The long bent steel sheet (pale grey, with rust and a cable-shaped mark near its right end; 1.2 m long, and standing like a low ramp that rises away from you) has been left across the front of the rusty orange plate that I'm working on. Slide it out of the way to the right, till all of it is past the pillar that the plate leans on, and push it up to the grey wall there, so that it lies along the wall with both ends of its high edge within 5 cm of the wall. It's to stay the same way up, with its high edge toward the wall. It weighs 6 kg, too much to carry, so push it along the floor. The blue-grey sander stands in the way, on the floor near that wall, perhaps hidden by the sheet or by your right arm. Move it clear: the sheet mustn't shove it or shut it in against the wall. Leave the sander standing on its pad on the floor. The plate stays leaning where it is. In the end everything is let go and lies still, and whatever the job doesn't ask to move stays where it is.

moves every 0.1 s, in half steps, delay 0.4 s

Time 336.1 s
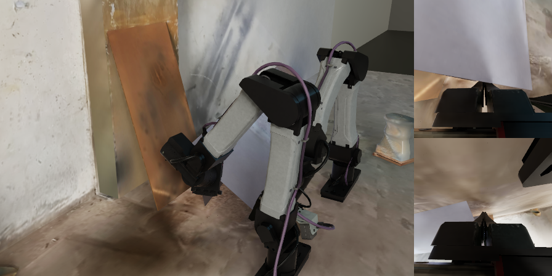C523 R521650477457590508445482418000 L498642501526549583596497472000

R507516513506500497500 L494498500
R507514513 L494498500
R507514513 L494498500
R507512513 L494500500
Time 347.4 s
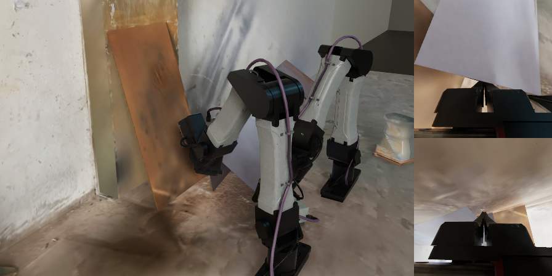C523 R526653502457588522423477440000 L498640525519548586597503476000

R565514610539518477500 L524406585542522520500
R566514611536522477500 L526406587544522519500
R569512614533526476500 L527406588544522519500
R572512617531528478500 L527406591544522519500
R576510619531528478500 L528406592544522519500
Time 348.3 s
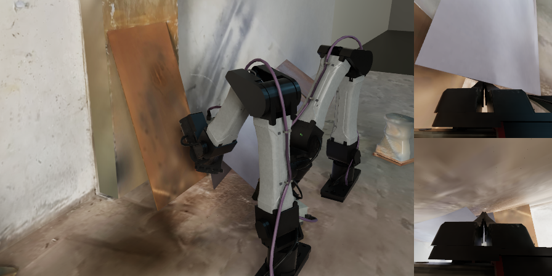C523 R527653507458587526421478443000 L499640530521548586597502475000

R582508616529532478500 L528406590542518518500
R583508614527532476500 L528406590542518518500
R583508614527532476500 L527406588542518518500
R586508614529532475500 L528406590542518518500
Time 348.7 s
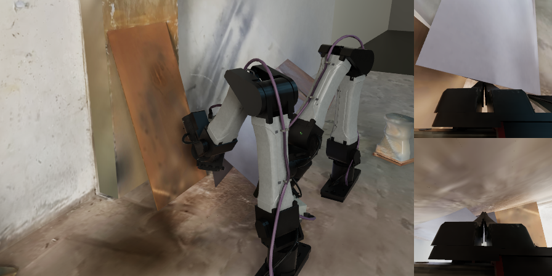C523 R528653510458587527418477447000 L500640533522547585597502475000

R587508616529532475500 L528408590541516516500
R589508615529532475500 L528406590541516516500
R589508615529532475500 L527408588541516516500
R590506613529532475500 L527408588541516516500
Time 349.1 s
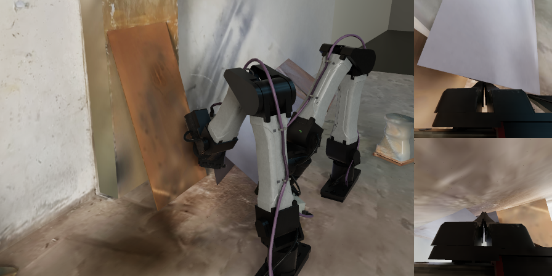C523 R529653513459587528415476453000 L501640536522547585597502474000

R592506612530532474500 L527408588541516516500
R593506613530532474500 L528410587539514515500
R596506613530532474500 L527408588539514515500
R596506613530532474500 L527410588539514515500
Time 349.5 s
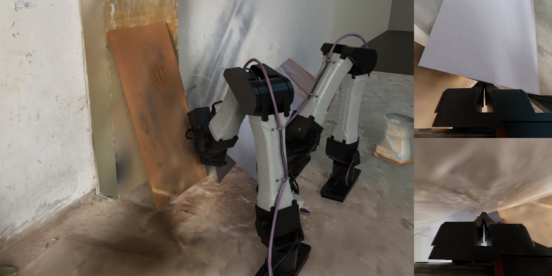C523 R530653517460587529413474458000 L503640540523547585596501474000

R596504610530532474500 L528410587539514515500
R596506610530532474500 L527410585539514515500
R599506610530532471500 L527410585539514515500
R599506610530532471500 L526410587539512515500
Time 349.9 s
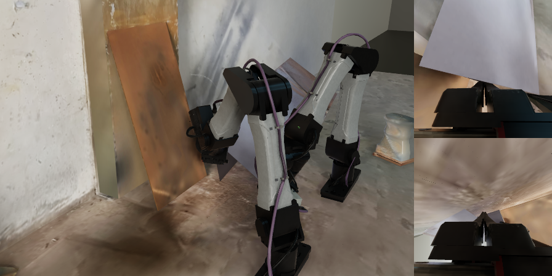C523 R531653520461587531411473464000 L504640543524547585596500473000

R600504609530530471500 L526412587539512515500
R603504609530530471500 L527412585539512515500
R602504608530530471500 L526412584539512515500
R585506585523526475500 L520432564531510512500
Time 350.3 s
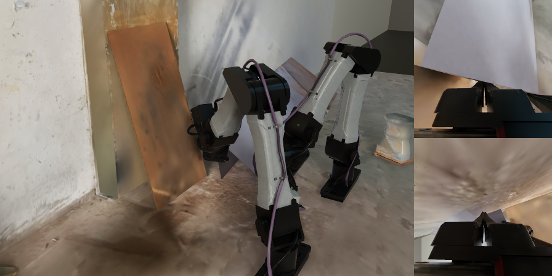C523 R532653523463587532409472471000 L505640547524547585596500473000

R571508565517520478500 L516450548525508509500
R561510552512516480500 L514462534520508506500
R559510549512516480500 L514466531517508506500
R552510542509514483500 L514474526514506506500
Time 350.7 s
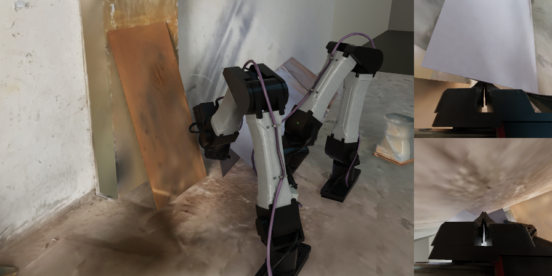C523 R534653527464587532408470476000 L506640550525547585596499472000

R546510536506514486500 L514482520511506503500
R542508532504512487500 L512488516508506503500
R538508527502512490500 L513492513507506502500
R534508523499512490500 L513496510504504501500
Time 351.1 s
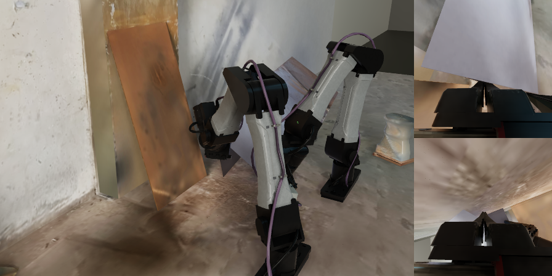C523 R534653527464587532407470477000 L506640550525547585596499472000

R529508519497510491500 L513502504503504500500
R528508515496510493500 L513506502500504500500
R524508510494510494500 L513512499499504499500
R522508512494510494500 L513512499
R522508512494508494500 L513512499
R522508512496508493500 L513510499
R522508512496508493500 L513510499
R522508512497508494500 L513510499
R522508512497508494500 L513510499
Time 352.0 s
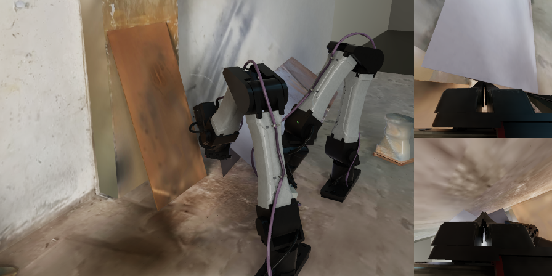C523 R534653527464588532407470477000 L506640550525547585596499472000

R522508512497508494500 L513510499
R522508512497508494500 L513510499
R522508512497508494500 L510510499
R522508512497508494500 L508502500
R522506512499506493500 L507498499
R521506513502504493500 L506498500
R520506514502504493500 L506498500
R520506514503504492500 L506498500
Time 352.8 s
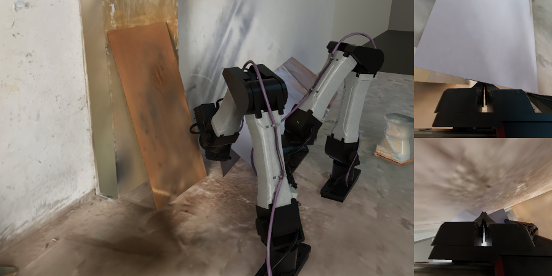C523 R534653526464588530407469479000 L507642550525548584596498472000

R520506514503504492500 L506498500
R520506514504502493500 L506498500
R520506514504502493500 L506498500
R520506514504502493500 L506498500
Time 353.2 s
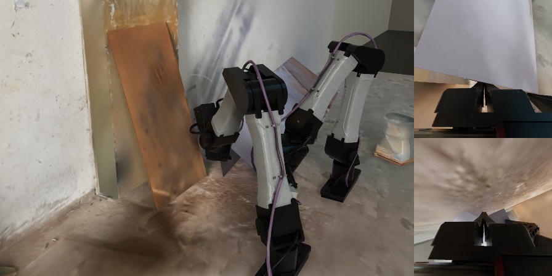C523 R534653526464588529407468480000 L507642550525548584596498472000

R520506514504504493500 L506498500
R520506514504502493500 L506498500
R531504537516506485500 L493478518510500504500
R544502560527510479500 L480458539518496510500
R544502563529510478500 L477456542520496512500
R557498576536512474500 L472442552525494515500
R569496592544514471500 L465426562531492517500
R572494597547514468500 L464422566532490519500
R576494604549516470500 L464418572534490517500
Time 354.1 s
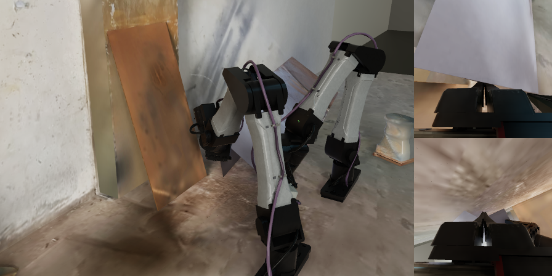C523 R534653526463589529407468481000 L507642550525548584596499472000

R578494606549516470500 L462418576534488517500
R578494606547516471500 L462418576532486519500
R575492606546516472500 L461420577532486519500
R575492606544516474500 L459420579532484519500
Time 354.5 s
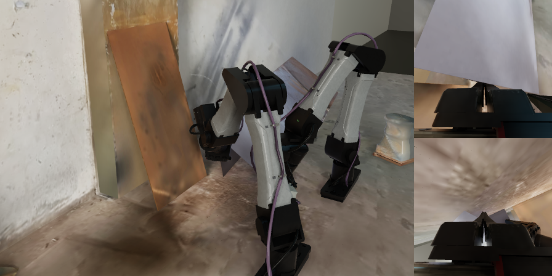C523 R534653527464589529407468482000 L507642551526547584596498472000

R575492606544518474500 L458420580532484519500
R575494606543518475500 L456420579531484520500
R575494603543518475500 L454422578531482520500
R573492602543516475500 L451422578531480520500
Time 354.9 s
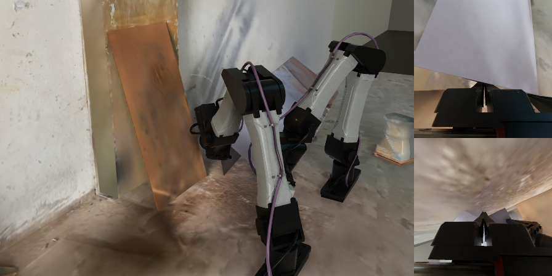C523 R534653530465588531406468486000 L508642554526546585596497472000

R573492599541516477500 L449422577531480520500
R573492599540518475500 L446422577531480520500
R572492597540518475500 L444424577531478520500
R572494597540518475500 L444424577529476522500
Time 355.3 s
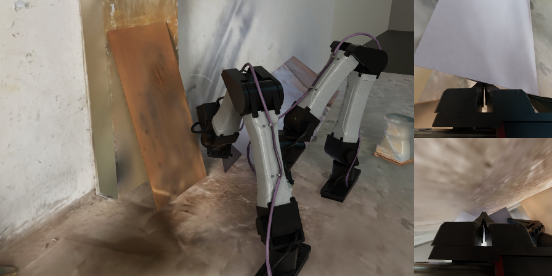C523 R535653534465588532406467490000 L509642558526545585596497472000

R571492596540518475500 L441424574528476520500
R571492593539518477500 L439426575528476520500
R569492592539518477500 L437426575528476520500
R569494592539518477500 L434428573528474520500
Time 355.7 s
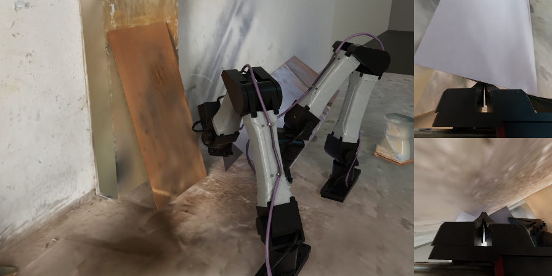C523 R535653537465588533406465494000 L509642561526544586596496472000

R568494590539518477500 L432428571527474522500
R569494589537518478500 L430430571527472522500
R568492587537520478500 L427430571527472522500
R567492586536520477500 L425430572527470522500
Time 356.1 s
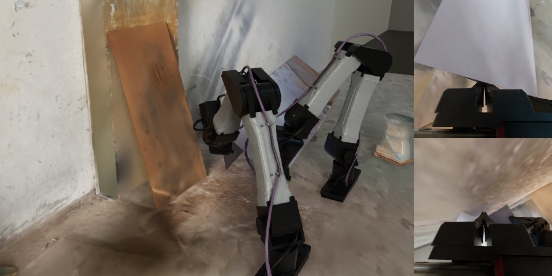C523 R536653541465587535407464498000 L510642565527544586596495473000

R567492586536520477500 L423432570525470523500
R565492584536520477500 L420432569525470523500
R564492583534520478500 L418432568525468523500
R562492582534520478500 L415434568525468523500
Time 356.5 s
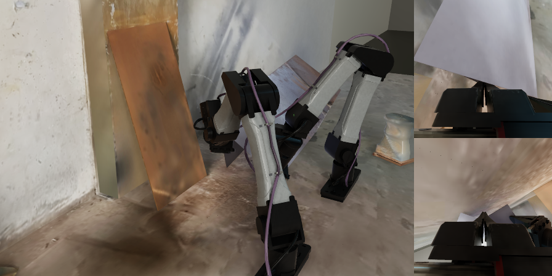C523 R536653545465587536408462501000 L510642569527543586596494473000

R561492580534520478500 L414434567525468523500
R560492582533522479500 L411434567524466524500
R558492580533522479500 L408436566524466524500
R555492580533522479500 L406438566524466524500
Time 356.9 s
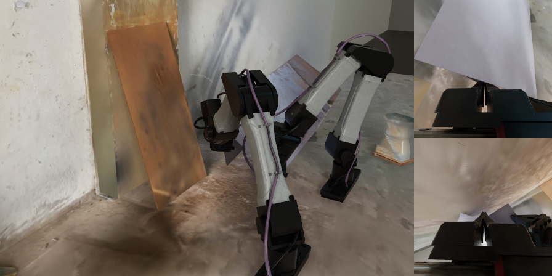C523 R536653548466586537408461505000 L511642572526543587596493474000

R554490579533522479500 L404438565524464524500
R553490577533520479500 L401440562522464526500
R551490576533520479500 L399440562522464526500
R548490576531522481500 L397440563522462526500
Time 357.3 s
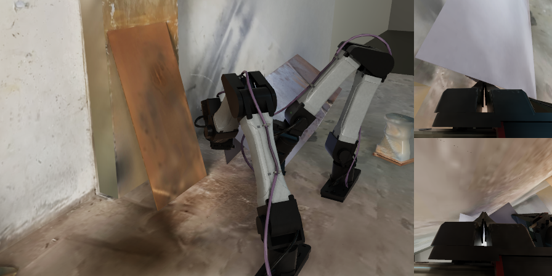C523 R536653552466586538409460509000 L511642576527542587596493474000

R547490577533522482500 L396442562522462526500
R546488576533522482500 L392442561522460526500
R544488574531522484500 L390444562521460527500
R543486576531524484500 L389444561521460527500
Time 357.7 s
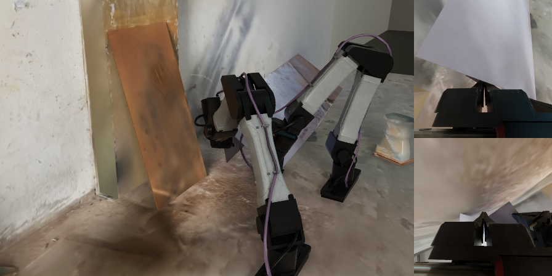C523 R536653555466586539410459512000 L511643579527542587596492474000

R540486576529524483500 L386446560522460529500
R537486573529524483500 L385446559522458529500
R534484573529522483500 L385448559522458529500
R531482573530522485500 L382448559521458530500
